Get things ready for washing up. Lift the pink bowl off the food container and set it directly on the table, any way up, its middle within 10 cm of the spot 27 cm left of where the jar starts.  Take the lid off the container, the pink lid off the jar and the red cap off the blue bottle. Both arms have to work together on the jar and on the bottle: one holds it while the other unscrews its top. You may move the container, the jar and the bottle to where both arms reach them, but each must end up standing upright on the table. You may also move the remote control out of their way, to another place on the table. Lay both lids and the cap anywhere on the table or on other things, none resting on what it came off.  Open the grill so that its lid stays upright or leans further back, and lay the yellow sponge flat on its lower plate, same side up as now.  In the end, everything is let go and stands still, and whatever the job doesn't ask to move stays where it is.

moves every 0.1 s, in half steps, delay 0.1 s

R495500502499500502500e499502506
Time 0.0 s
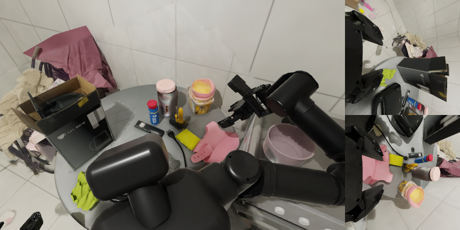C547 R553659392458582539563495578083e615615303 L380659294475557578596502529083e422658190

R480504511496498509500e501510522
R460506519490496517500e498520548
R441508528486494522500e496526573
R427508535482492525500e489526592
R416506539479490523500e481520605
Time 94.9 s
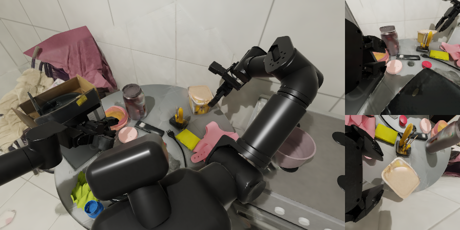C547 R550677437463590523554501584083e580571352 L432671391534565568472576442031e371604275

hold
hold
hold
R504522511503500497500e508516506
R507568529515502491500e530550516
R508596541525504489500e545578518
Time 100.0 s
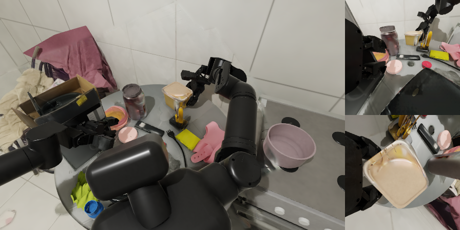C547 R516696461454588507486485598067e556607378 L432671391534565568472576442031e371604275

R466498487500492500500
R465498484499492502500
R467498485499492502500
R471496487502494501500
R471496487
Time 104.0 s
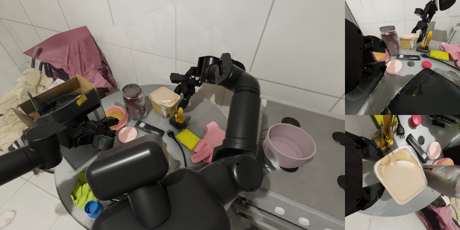C547 R502692450453588502477486596067e555595376 L432671391534565568472576442031e371604275

R521478503
R523478502
R523476502
R523476502
R519480502
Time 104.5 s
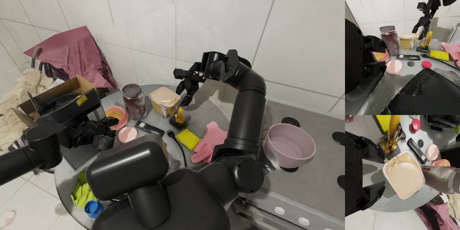C547 R506686450453588502477485596067e559592374 L432671391534565568472576442031e371604275

R518480504
R518478504499502497500
R518476504497504497500
R518474504497504497500
R515472505499506497500
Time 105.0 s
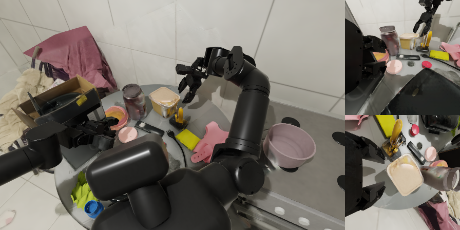C547 R509680449454589501477487597067e560589373 L432671391534565568472576442031e371604275

R516470507
R510482502498502499500
R502484505494508495500
R498480510491514491500
R491474511491512491500
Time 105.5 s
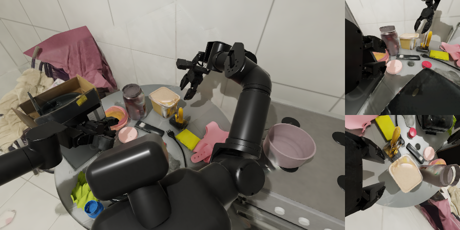C547 R511674450457590500482491598067e559586372 L432671391534565568472576442031e371604275

R497482507492510494500
R497484507493510492500
R497482507491512491500
R495488506495508496500
R502498505
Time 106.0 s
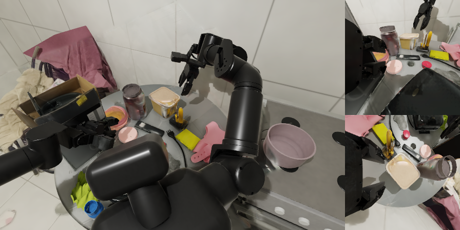C547 R508669451462593496490500599067e552585373 L432671391534565568472576442031e371604275

R507504503
R505502502
R505502502
R504502502
R504502502
hold
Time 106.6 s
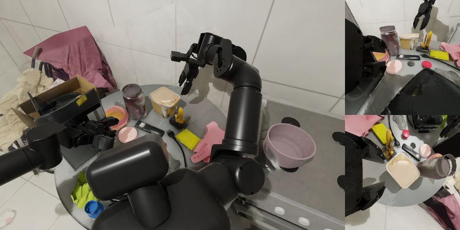C547 R509669452463593496491500600067e551585373 L432671391534565568472576442031e372604275

hold
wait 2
L508504510503500499500e504504511
L531512538507500499500e514512542
L566524572512500499500e534528579
L609530593517502497500e556544609
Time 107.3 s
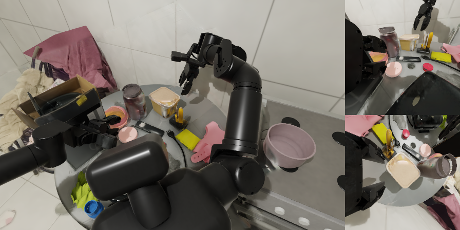C547 R509669452463593497491500600067e551585373 L435672397534562571472579445031e375606281

L649530598523502493500e577560621
L674524590525502489500e594572617
L687516572523502484500e605578602
L674504552522500481500e604572580
L642496531516500483500e587558555
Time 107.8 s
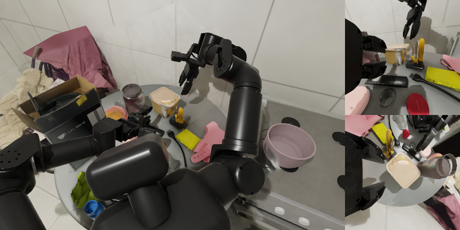C547 R509669452463593497491500600067e551585373 L474676420538542582480591463031e394620307

L590496514509500491500e557538530
L534498507e526518512
L505500502
hold
hold
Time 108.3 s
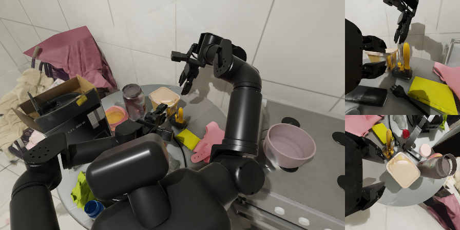C547 R509669452463593497491500600067e551585373 L489676423541535584485594468031e405627313

hold
R488500503501500498460 L501500507
R478500505502502496460 L501498513
R467500505500500496460 L502498514
R466498507500500496460 L503500512
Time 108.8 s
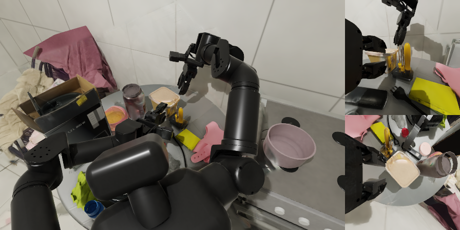C547 R507669452464593497492500600037e549585374 L489675424540535585485594469031e406627314

R472500505502500496469 L504500511e507518499
R472500505502502496480 L503500508e503522497
R470500504500502496495 L502502505
R467500505500500496500 L499502506
R467500505500500496500 L501500507
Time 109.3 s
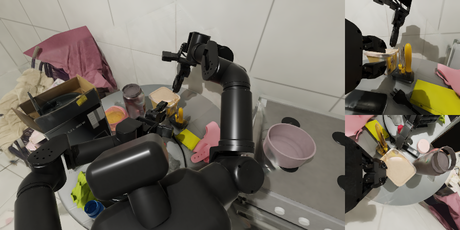C547 R500669454468595498494500600000e541586375 L490675427540535585485594469031e407630314

R469500506500502496500 L502500505
R467500505500502496500 L502500505
R467500505500502496500 L502500505e503516497
R474500504 L503500503e503518497
R476502505502500496500
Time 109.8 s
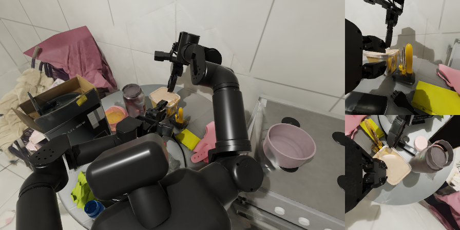C547 R493669456471596499496500600000e533590376 L490675428540535585485594469031e408631314

R476506505
R471506500500500496500
R478506501
R479504504
R481506503501500498500 Le500516496
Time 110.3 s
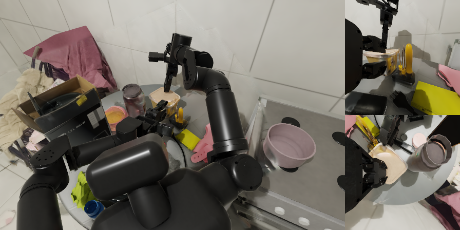C547 R488671457474597499497500600000e527593376 L490675428540535585485594469031e408632314

R481504503 Le500518496
R485506500
R495510498
R497512497
R498510495
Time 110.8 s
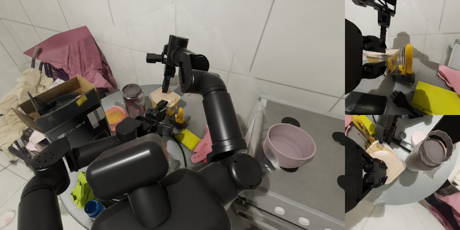C547 R486673457475597500498499600000e525596376 L490675428540535585485594468031e408634313

R497508497
R495508496
R495508496
R497506497 Le500516496
R497508497 Le500516496
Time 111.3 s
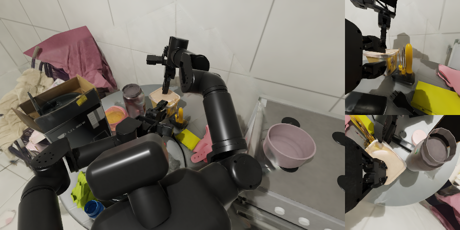C547 R486674457475597500498499600000e525596376 L490675428540535585485594469031e408634313

R498510495
R498514495
R499516493
R500518491
R500522489
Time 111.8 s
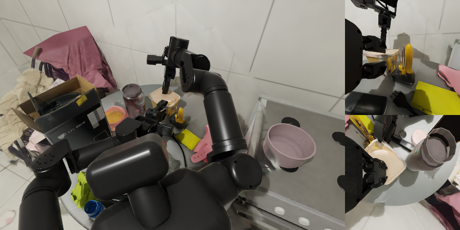C547 R486674457475597501498499600000e526596376 L490675428540535585485594469031e408636312

R500524489
R500522489
R500522489 Le502510496
R500522489 Le502510496
R500522489
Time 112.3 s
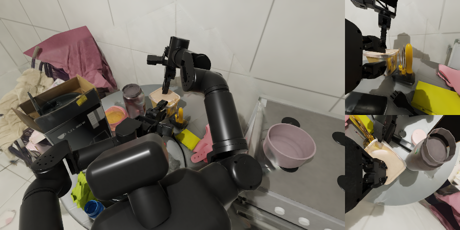C547 R486674457474597501498498600000e526595376 L490675428540535585485594469031e408637312

R500522489
R500522489
R500522489
R500522489
R500522489
R500522489
R500522489
R500522489
R500522489
R500524489 L500500500500500500469
R500524489 L500500500500500500469
